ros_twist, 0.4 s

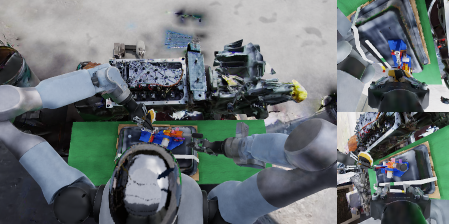R 245 -129 716, 17 66 -73, -12 -73 -68, 39. L 321 41 689, -42 -59 -69, 89 -42 -19, 6. Camera -28 -38 1726, 38 1 -92, 6 -100 1

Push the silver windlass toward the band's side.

right_twist: {linear: {x: 0.026, y: 0.079, z: -0.071}, angular: {x: 0.22, y: -0.03, z: -0.10}}
right_gripper: {position: 0.040}
left_twist: {linear: {x: 0.000, y: 0.000, z: 0.000}, angular: {x: 0.00, y: 0.00, z: 0.00}}
left_gripper: {position: 0.005}
